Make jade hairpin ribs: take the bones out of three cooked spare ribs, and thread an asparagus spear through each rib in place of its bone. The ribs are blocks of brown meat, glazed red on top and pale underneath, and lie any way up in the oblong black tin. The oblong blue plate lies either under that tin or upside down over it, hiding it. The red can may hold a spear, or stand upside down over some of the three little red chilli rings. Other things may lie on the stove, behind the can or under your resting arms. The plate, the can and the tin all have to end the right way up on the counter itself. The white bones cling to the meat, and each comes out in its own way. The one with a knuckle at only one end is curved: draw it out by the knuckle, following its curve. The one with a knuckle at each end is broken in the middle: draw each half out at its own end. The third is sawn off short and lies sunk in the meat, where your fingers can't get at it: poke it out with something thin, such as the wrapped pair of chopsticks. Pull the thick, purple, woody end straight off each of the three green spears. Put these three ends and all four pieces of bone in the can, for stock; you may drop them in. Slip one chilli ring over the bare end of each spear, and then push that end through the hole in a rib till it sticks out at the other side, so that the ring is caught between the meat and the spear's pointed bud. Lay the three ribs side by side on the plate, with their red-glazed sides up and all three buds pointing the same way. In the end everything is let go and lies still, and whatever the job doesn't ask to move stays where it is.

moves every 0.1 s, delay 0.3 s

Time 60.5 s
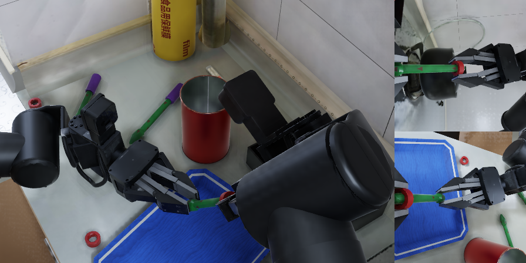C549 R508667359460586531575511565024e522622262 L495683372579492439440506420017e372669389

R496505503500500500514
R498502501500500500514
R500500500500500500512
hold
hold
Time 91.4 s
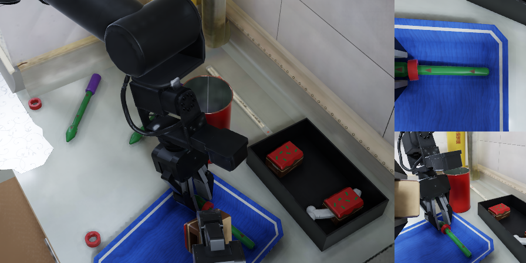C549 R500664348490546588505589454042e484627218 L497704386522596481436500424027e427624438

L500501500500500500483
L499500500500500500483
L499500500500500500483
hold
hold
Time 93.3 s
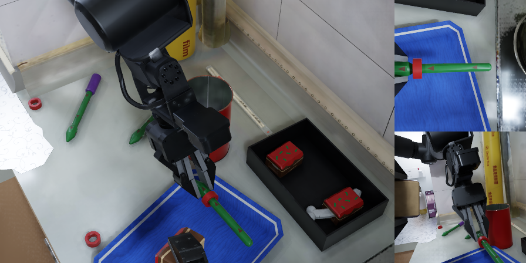C549 R491649331462512592492598484042e478622213 L499684378529592473416511446017e426612442

R499486489509494507490 L506458479502525487490
R506496508503499502490e517492504 L506458480502525488490
R504499509e515487501 L506458481502524488490e497489501
R500500503 L507459481502524487490e498493501
L507462481501522488490
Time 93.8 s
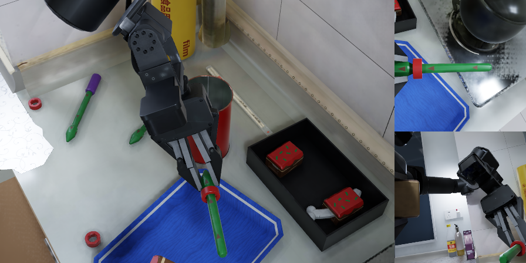C549 R486638318447483583476597505042e478626215 L501662366534585460406532489017e424599445

L507465484501520489490
L506474489501514492490
Re503492498 L505483494501508495490
Re503492498 L502492497501504498490
L502496499
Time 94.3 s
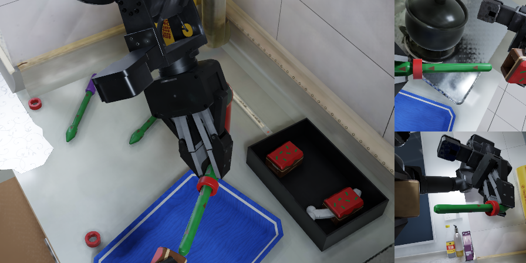C549 R486638320447483583476597505042e482623215 L502644357531579447417549525017e423594445

L501498500
L501499499
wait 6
R500500502
R500501504
R500500505
R501500505
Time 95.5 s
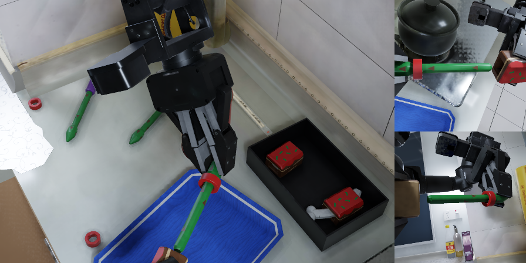C549 R487638320447483583476597505042e483621215 L503641355531579446420551530017e424593444

R501500505
R501500505
R501500505e508491501
R501499503e506491500
R500501503
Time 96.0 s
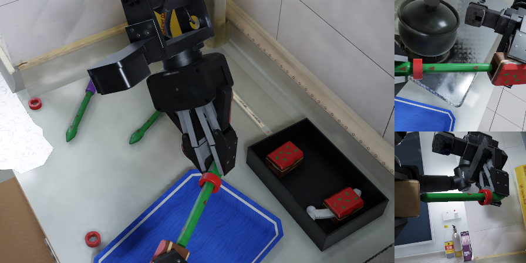C549 R487638322447483583476597505042e485620215 L503641355531579447420552530017e424593444

R501501504
R502500505
R502499505
R501499504
R501500504
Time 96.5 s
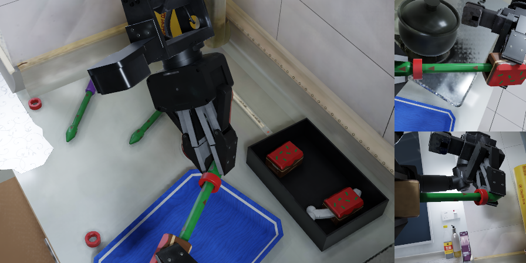C549 R488638324447483583476597505042e488618216 L503641355531579447420551530017e424593444

R501500504
R501499503
R500499502
hold
hold
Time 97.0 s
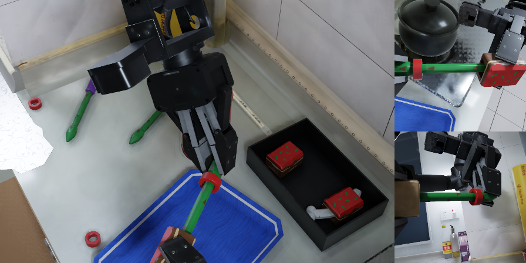C549 R489638326447483583476597505042e490617217 L503641355531579447420552530017e424593444

hold
R501499504501501504490
R503499507503501508490
R504500511505501512490
R505499514506500515490
R506500515506500517490
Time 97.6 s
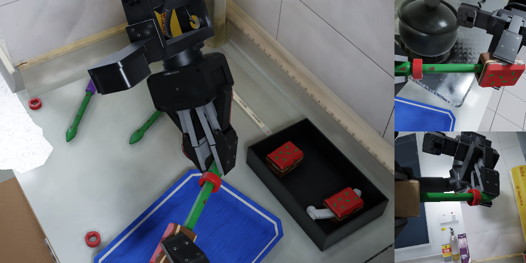C549 R489638327449480583472596506042e491619218 L503641355531579447420552530017e424593444

R506500515506501517490
R506500516506501516490
R505500516506500516490
R505500516506500517490
R505500515506501517490
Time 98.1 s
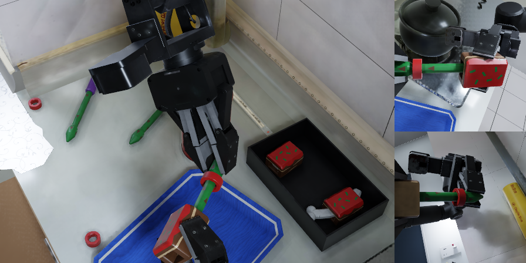C549 R492638333457460581450585516042e491632225 L504641356531579447420552530017e424593444

R505501515506501516490
R505501515506500516490
R504501513505500513490e502512516
R503501509503500509490e504506511
R502501505501500504490
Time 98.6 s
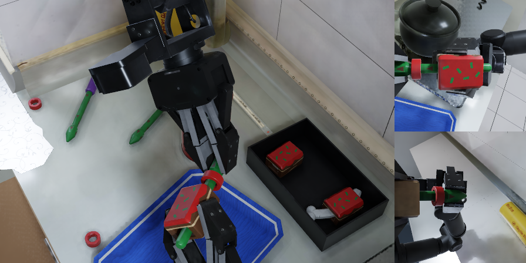C549 R495638341476438575426561527042e489645234 L504641356531579447420552530018e424593444

R501501502
R500501501
hold
hold
R501501501500500500516
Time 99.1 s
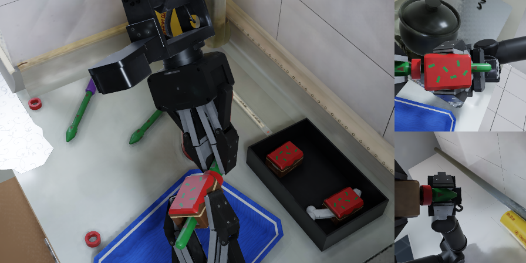C549 R496638344483432572419552529042e489649239 L504641356531579447420552530017e424593444

R501501501500500500516
R500500501500500500514
R500500500 L501500502
L501500502
L501500502
L501500502
L501500502
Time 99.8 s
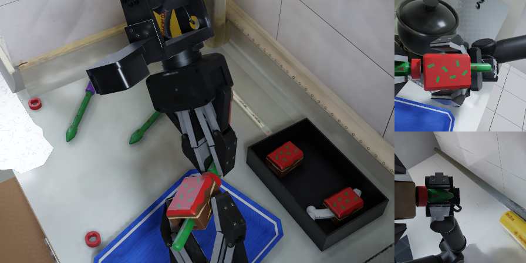C549 R497638344483432572419551529056e489649238 L503641355530579446420552530017e425593444

L501500502
R497499493 L501500502
R495499486
R490500473
R487500465
R489501471e495482477
R493500481e499485485
R497500492 L500505503499496501490
R498501497 L499510505499493503490
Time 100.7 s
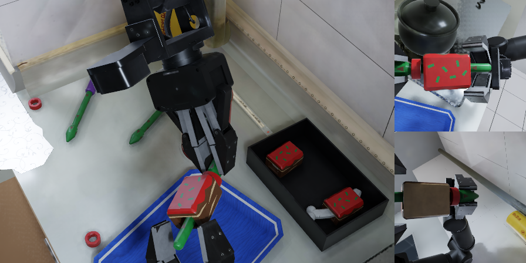C549 R492637334483432571419551530056e486645232 L503641355531579446420552530017e424593444

L494523510499487507490
L493532515498481509490
L491539518497478511490
L490540518497477512490
Re506494499 L490540518497477512490
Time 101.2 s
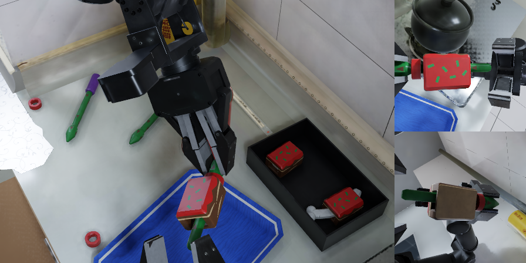C549 R491637330483432572419551529056e486642229 L503645358533580449415548520017e423594445

Re507494499 L491539517497477512490e500529498
L492539517498477512490e500533497
L491539516497477511490
L492539516497476511490
L492539517497476512490
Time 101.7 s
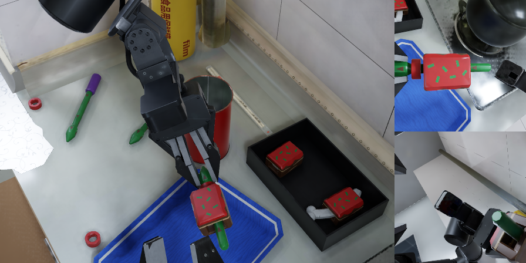C549 R491637330483432572419551529056e487640228 L500665369536585462407530479017e421604445

L493538516496477511490
L494538517496477510490
L495536513497482509490
Re506495500 L496533508498486507490
Re506494500 L498528504499492504490
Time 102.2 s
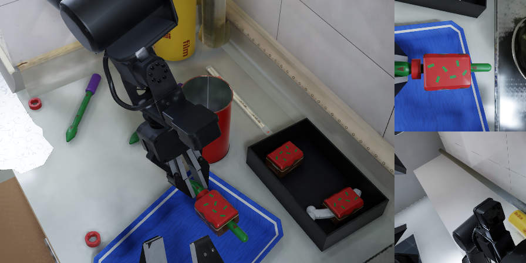C549 R491637330483432572419551529056e487640228 L496686379532591473421510440017e421620442

L498526500499497502490
L500519499
L498515498
L500507498500500500514e502497501
L500502498500500500514e502496501
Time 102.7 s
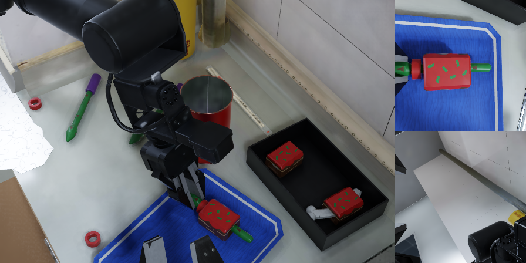C549 R491637330483432572419551529056e489639228 L495702384528593478435501424017e419630439

L500500499500501500512
hold
hold
hold
hold
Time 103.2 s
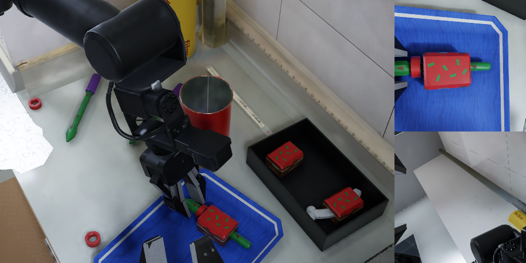C549 R491637330483432572419551529056e489639228 L494705384527593478435501424029e419630438

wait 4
R499494505501502496500 L498492502
R498488509502504493500 L496485504
R495474516505508486500 L494479505500494499506
R492466522507510481500 L493477505500488499506
R492461522508510480500 L493487500499483498500
R493464521507510481500 L496496498499480497500e486512498
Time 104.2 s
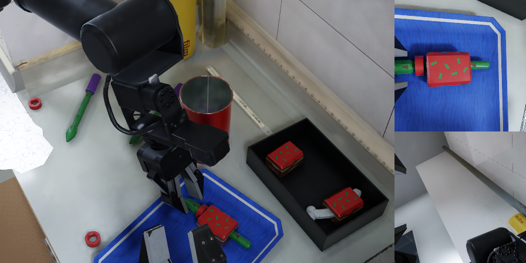C549 R491634333481432571425557534056e489638228 L493701385528593478436501423031e418629439

R492462523508511479500 L493502495498477498500e484513497
R492458526509512477500 L493502498499474498500
R495460526508512476500 L491503495498473498500
R498465525506512476500 L491502494498474498500
R509482521502510476500 L489501496497474497500
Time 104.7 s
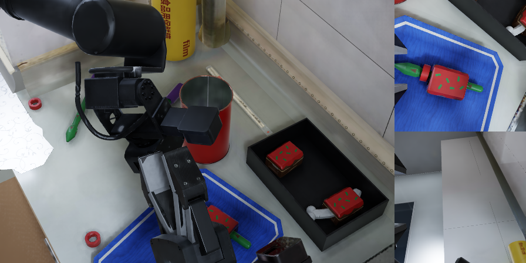C549 R487616346470434569459574553056e490639229 L491696385539592490467504406035e412635439

R518496519498508475500e516498514 L488500499497474496500
R528512520492505476500 L485499505496474496500
R533520520490502477500 L484497508494475495500
R534526524487496478500 L481495516493475494500
R531526528486491480500 L479494521493475493500
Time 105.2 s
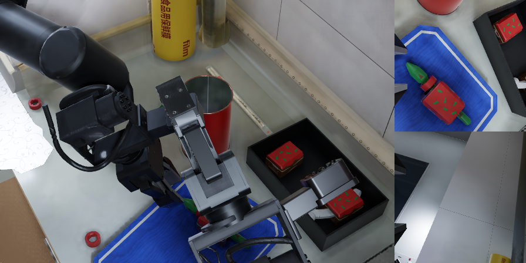C549 R491608357455451575504582557056e497640237 L487696385546589508515501401035e400643435

R530525532486487482500 L476493527492476493500
R529526534485485483500 L472493529491476494500
R528523534485485485500 L468496531494477497500
R526520534486485485500 L466499529495479499500
R524519531487486486500 L461503529495479503500
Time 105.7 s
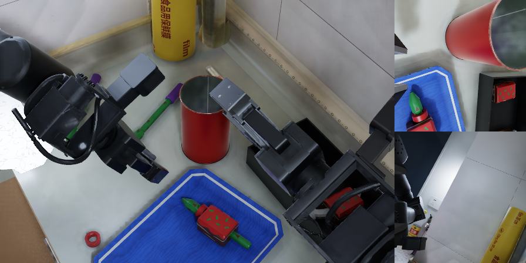C549 R506624369433490574528589537056e514633258 L479692396551584518556483419035e382642435

R520517529487487487500 L457505529496478507500
R514515520490491490500 L451509529497478511500e479481500
R509510514493494493500 L447511529497478514500
R506507506496498497500e500481515 L448512527497480514500
R501502504e501488505 L453510525498482513500
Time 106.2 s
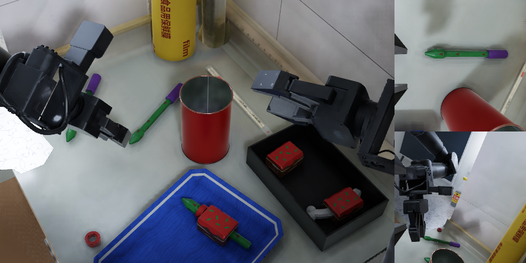C549 R518636383418524553541588524056e525615290 L461692412538588529584481450035e367631437

R503503500 L467508518499487510500
R502501500 L480505511499492506500
L490503505499496503500
L496501503
hold
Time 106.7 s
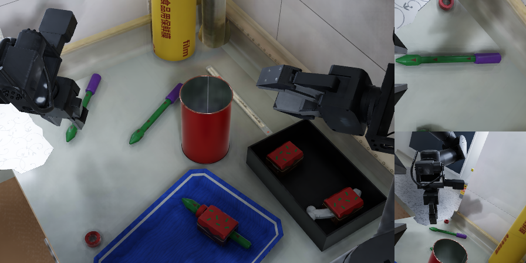C549 R520638386418529549544587521056e526608297 L440697425509594534598498478035e361622439

hold
L499508503
L499516506
L500525508
L500530509
L499522507
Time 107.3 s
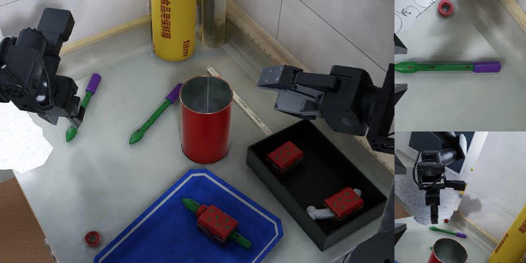C549 R520638386418529549544587521056e526608297 L438699427507594534598500481035e361622439

L499512503
L500504500500501500465
L500502499500501500465
L499501500500501500476
L499501500500500500484
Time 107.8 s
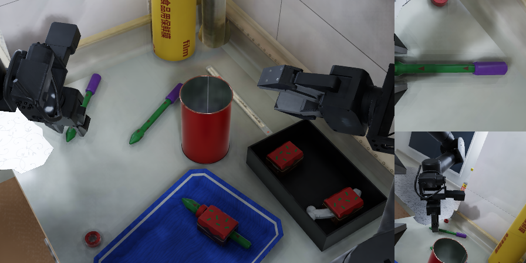C549 R520638386418529549544587521056e526608297 L439708430507594534598500481030e361625437

L499501499500500501484
L499501499500500501484
hold
hold
hold
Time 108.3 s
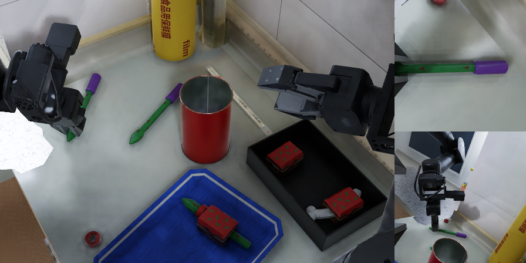C549 R520638386418529549544587521056e526608297 L439708430507594534598500480017e361626437

hold
R504511498499501496500 L499492499
R508522496497503492500 L499484499
R512538492495505488500 L512471495501503496490
R515548491494506485500 L525462490502505491490
R504535497496504491484 L542460481504509485490
R491515503499501498484 L553462474505512481490
